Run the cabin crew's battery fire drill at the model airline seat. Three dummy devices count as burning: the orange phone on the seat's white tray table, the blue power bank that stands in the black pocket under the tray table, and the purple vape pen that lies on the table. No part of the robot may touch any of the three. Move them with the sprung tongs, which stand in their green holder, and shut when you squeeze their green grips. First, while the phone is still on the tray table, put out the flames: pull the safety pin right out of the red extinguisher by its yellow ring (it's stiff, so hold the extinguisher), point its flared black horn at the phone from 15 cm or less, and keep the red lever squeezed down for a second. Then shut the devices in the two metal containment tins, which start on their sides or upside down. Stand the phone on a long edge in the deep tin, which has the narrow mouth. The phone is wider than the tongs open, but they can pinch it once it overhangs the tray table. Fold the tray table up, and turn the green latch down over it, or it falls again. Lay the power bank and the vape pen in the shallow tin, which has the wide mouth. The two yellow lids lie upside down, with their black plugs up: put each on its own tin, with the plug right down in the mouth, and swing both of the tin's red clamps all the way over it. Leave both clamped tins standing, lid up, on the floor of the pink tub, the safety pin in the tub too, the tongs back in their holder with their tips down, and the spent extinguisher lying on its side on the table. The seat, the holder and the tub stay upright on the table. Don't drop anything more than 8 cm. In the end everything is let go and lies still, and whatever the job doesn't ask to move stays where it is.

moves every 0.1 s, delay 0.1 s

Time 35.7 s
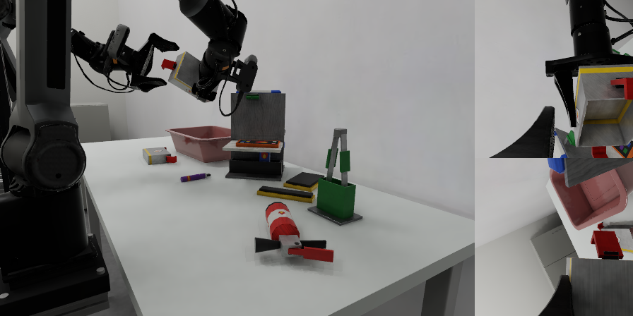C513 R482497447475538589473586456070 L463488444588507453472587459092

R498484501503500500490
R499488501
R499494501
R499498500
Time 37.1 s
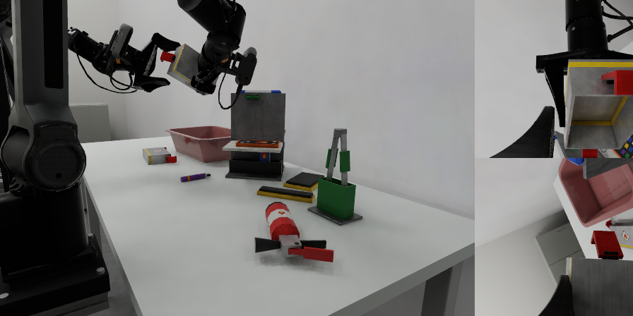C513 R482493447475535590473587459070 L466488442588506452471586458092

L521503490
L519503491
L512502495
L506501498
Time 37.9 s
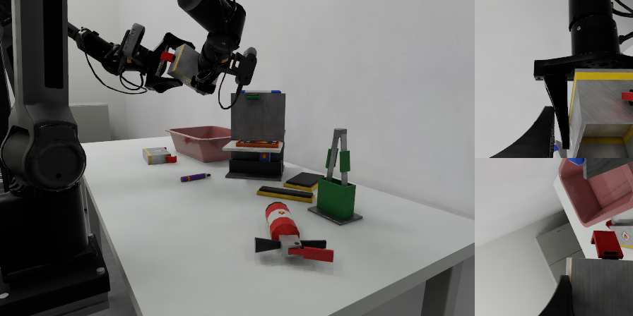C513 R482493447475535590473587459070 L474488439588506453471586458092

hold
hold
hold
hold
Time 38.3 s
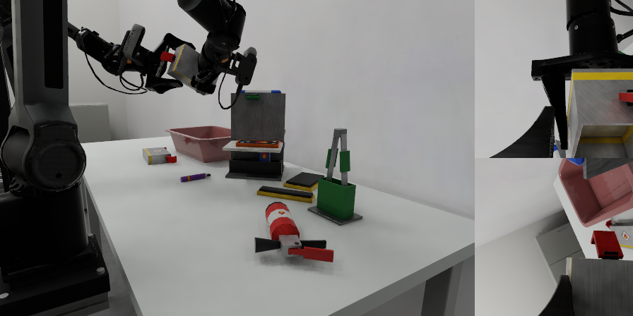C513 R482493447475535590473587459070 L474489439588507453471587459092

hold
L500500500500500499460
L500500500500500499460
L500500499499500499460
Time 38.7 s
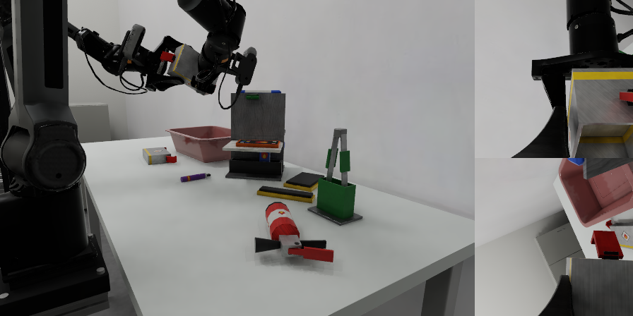C513 R482493447475535590473587459070 L474489439588507453472587460074

L499499500499500499460
L499499500499500500460
L499499500499500500460
hold
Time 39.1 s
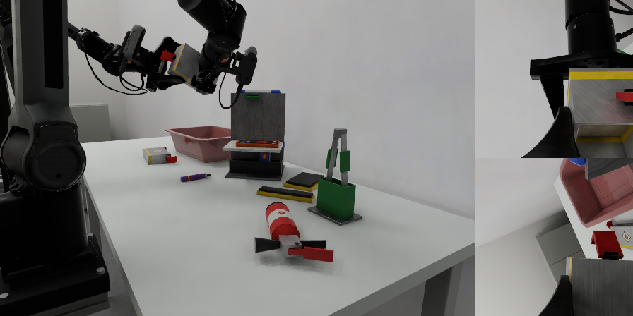C513 R482492447475535590474587459070 L474489439588507453472587460070

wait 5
R499501500500500500523
R499501500500500500523
R500500500500500500518
R500502500 L501496500
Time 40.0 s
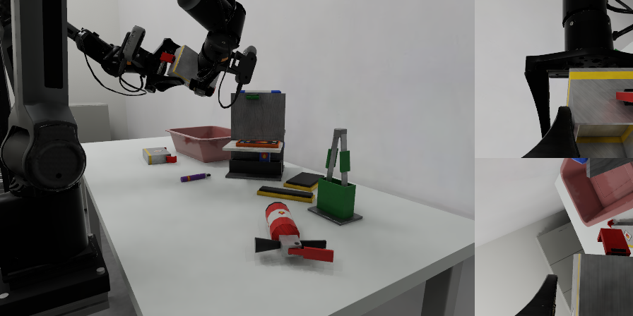C513 R482492447475535590473587459091 L474490439588507454471586459070

R501503500 L501496500
R501503500 L501496500
R501503500 L501496500
R504498488 L501496500
R506494477 L501497500
R519490469501502493500 L500499500495498504490
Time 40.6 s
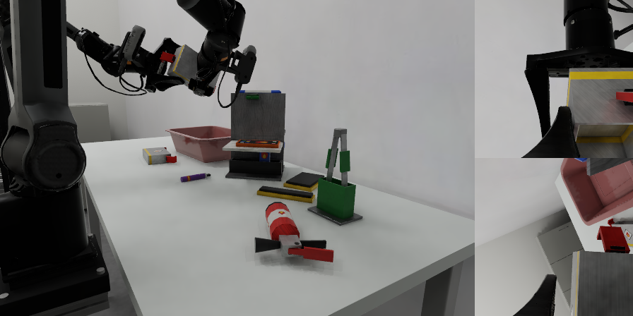C513 R481492447475534590473587459091 L474490439588507454471586458070

R533488466501505486500 L499502500489494509490
R543492480502507477500 L498508500479489517490
R546496495503509472500 L496512501471485523490
R540499503502508475500 L494519503466482527490
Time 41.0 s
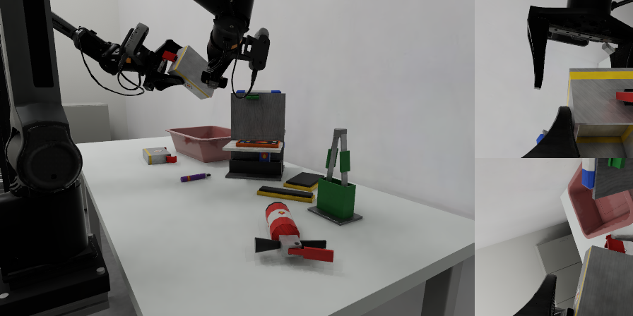C513 R491487437485535593485592463091 L474491439591511459466576445070

R535499505502508480500 L492525504465481529490
R523500504501505489500 L489529504465480530490
R515502502500504495500 L487531503465480530490
R510503501 L485533502465479530490
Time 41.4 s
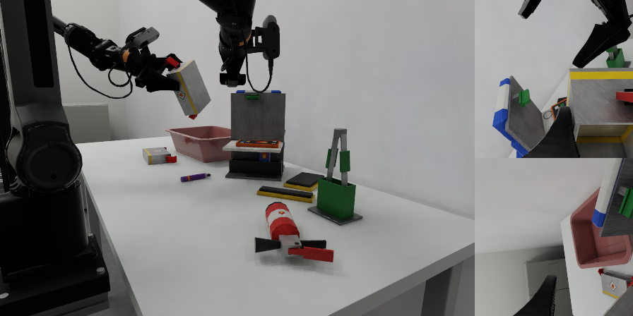C513 R498486438497534594502594466091 L472498440592528473464537414070

R508503500 L483533501466479530490
R507503501 L482534501466478529490
R507503501 L482532501467476528490
R506502500 L483530501468475527490
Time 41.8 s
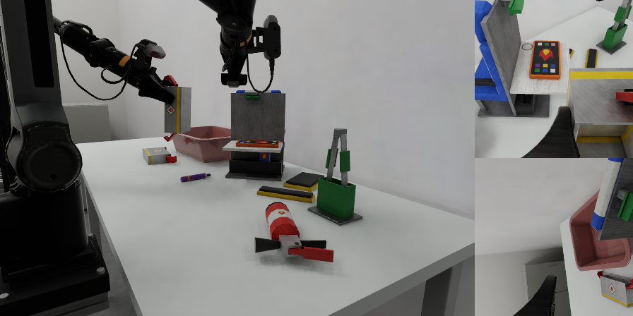C513 R499487438498534594502594466091 L466511440584551482484492402070

R504502500 L483531501469474527490
R503501500 L483533500470474528490
L483535500470473529490
L482535499471472529490
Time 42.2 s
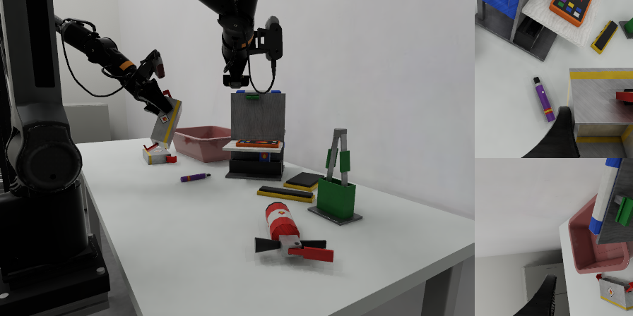C513 R500487439499535594502594465091 L461518441573566486516463409070

L482534499471471528490
L481534499473470529490
L480535497473470530490
L478535495474470531490
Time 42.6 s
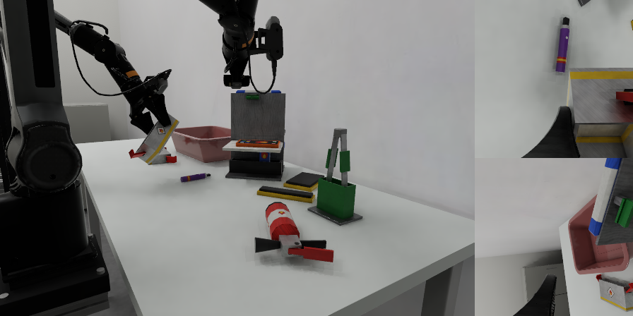C513 R500487439499535594502594465091 L455529439552583481561448440070

L475535494475470532490
L473534492476470533490
L471534491477470534490
L471532490479471533490
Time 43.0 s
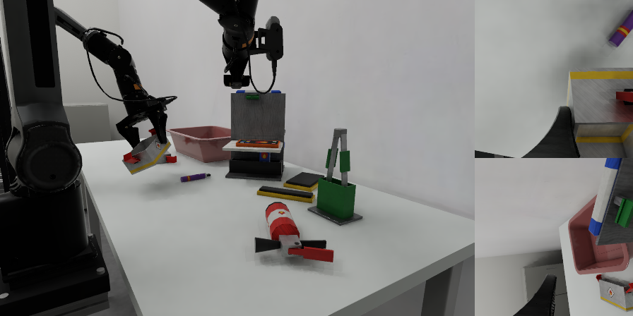C513 R500487439499535594502594465091 L449539437531591472591463480070

L470529489480472533490
L475531491485479526490
L478534493489486520490
L482532495494493513490
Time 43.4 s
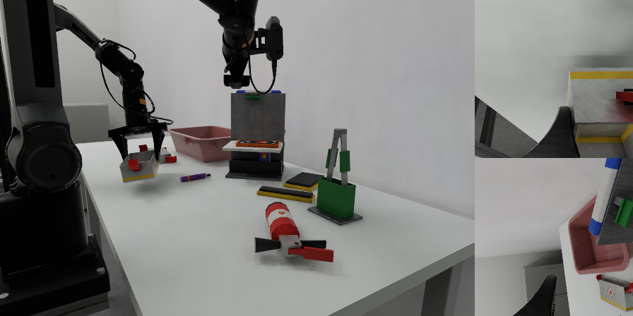C513 R500487439499535594502594465091 L444548435515591461598490514070

L486527497497498509490
L489517499499500505490
L490510499499501504490
L488507499499502504490
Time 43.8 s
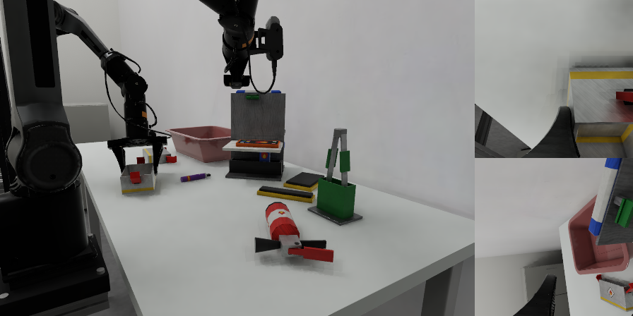C513 R500487439499535594502594465091 L443555434512590459598496520070

L487506499499502505490
L487506499499502505490
L487506499499502505490
L488505499499502504490
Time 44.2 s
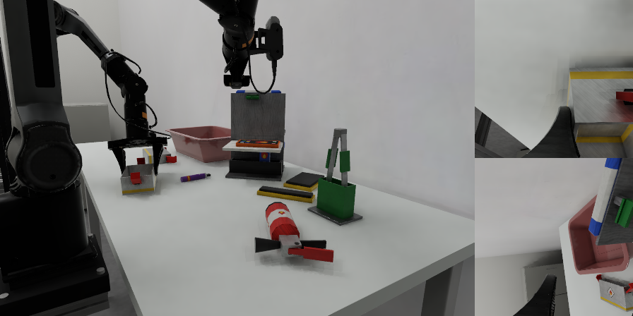C513 R500487439499535594502594465091 L443555434512590459598496520070

L491503499499502503490
L493503499
L495502499
L497502500
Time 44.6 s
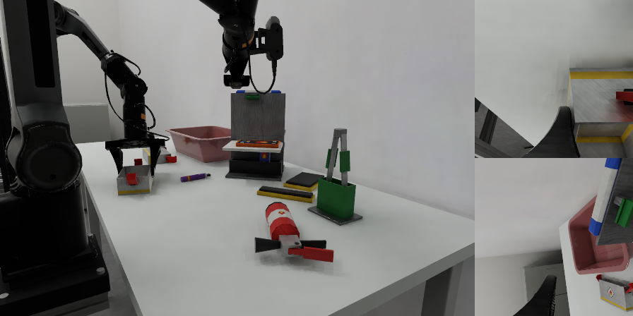C513 R500487439499535594502594465091 L441556434509590457598499519070

L498502500
L498501500
L498501500
L498501500
L498501500
L498501500
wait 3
L499501500500500501515
L499501500500500501515
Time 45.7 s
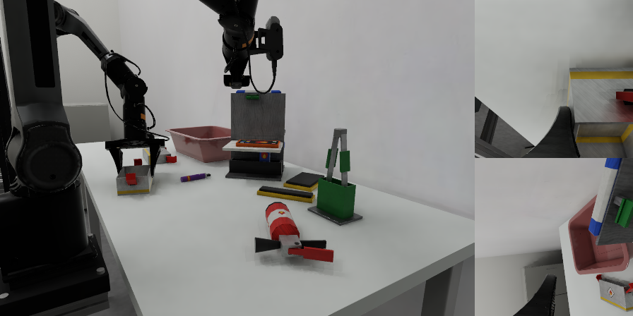C513 R500487439499535594502594465091 L440556434509590457598499519070

L499501500500500500512
L504498501
L506497501
L505498501
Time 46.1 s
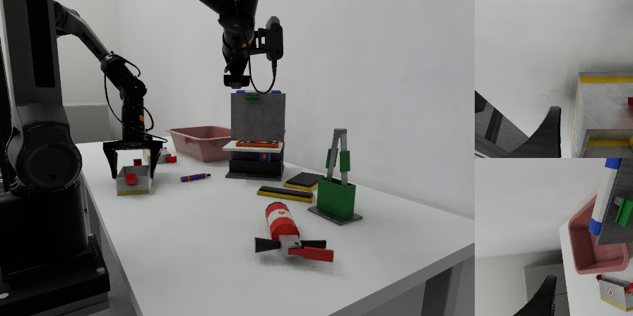C513 R500487439499535594502594465091 L439557434507590457598501518083

L504486507
L503474512
L512458518500506490500
L522447521500513482500
L533445522501521472500
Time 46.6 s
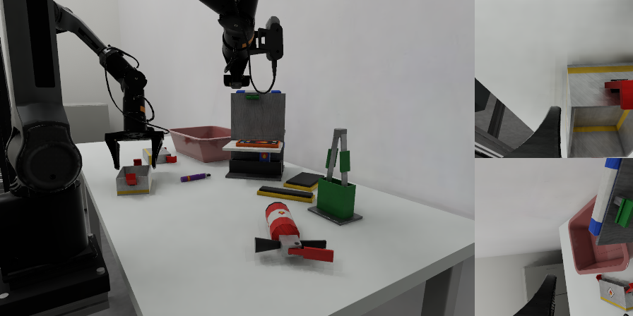C513 R500487439499535594502594465091 L440549438510589456599496515083

L539446521503526466500
L539446522506528463500
L539444522508528462500
L535442523511527461500
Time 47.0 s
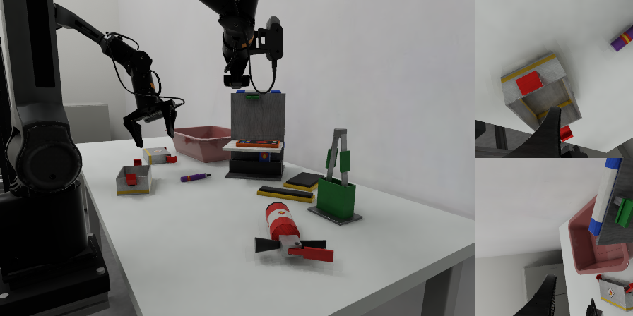C513 R500487439499535594502594465091 L452533445528584454591462487083

L532441524514527461500
R492508508499493494500 L528440526517525461500
R484516516498487489500 L525439527519524462500
R468531527498477480500 L521438527522523462500
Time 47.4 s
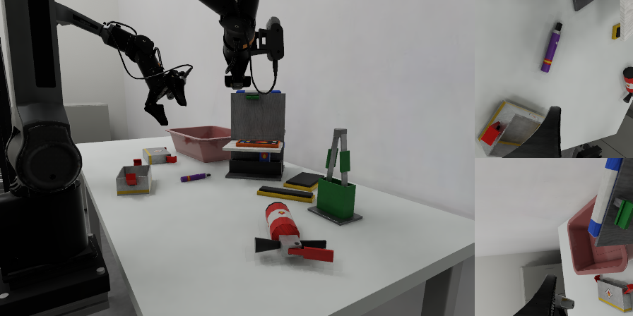C513 R501488440498535594506593465091 L462517454548575455560434455083

R453542535498470473500 L518438527523522463500
R443550536499467466500 L514443524523518467500
R440553534501468462500 L511447521522515470500
R439553532502470460500 L507458515517511477500
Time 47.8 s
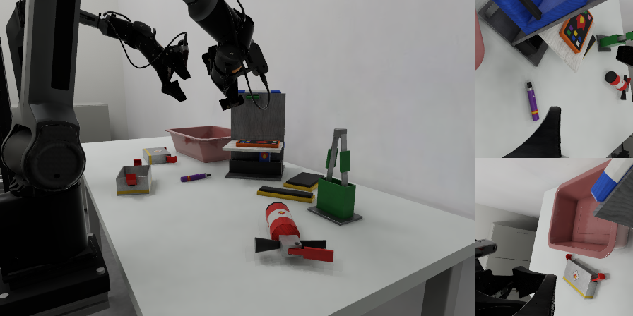C513 R487503450481541589545584470091 L468501464564565459520434428083

R440555529502472460500 L505466511513508483500
R440556528502473460500 L503476505507505489500
R440555528501472460500 L501483501503502494500
R442551533503472461500 L501487499500501496500
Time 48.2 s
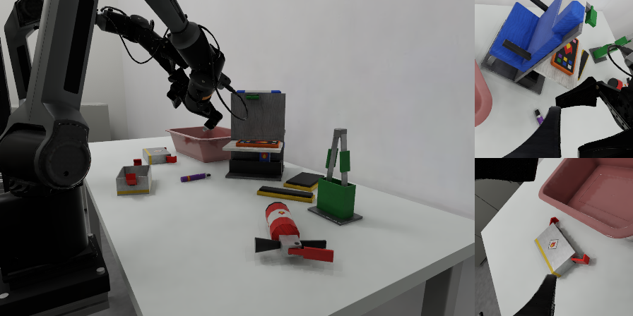C513 R467522460473550582583555494091 L469494468570560461503442418083

R444545540504471461500 L501487498500500496500
R452535542506473465500 L501488499500500496500
R458529541507475470500 L501488499500500497500
R468521531506481477500 L501490499
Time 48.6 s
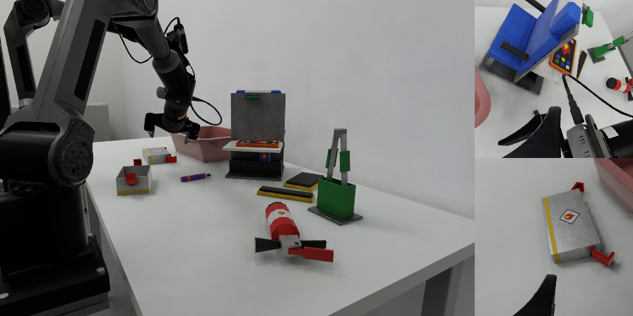C513 R449538473470559575595517525091 L469493467570559460502443418083

R477515523505486483500 L500493499
R487508512502492490500 L500497499
R493503505501496495500
R496500501500498498500
